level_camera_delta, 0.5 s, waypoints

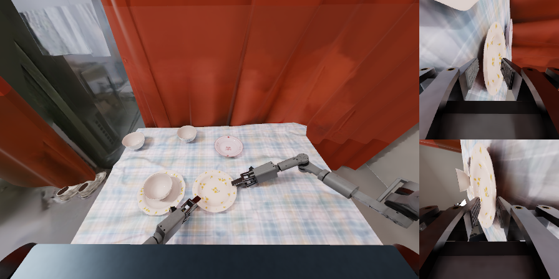R 125 650 335, -89 43 -16, 43 90 8, 27. L -66 648 247, 54 41 73, 32 -91 27, 40. Base. Camera 696, 0 71 71, 100 1 0

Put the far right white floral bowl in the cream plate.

R520429502500500500501 L485462512498500500502 B500500502
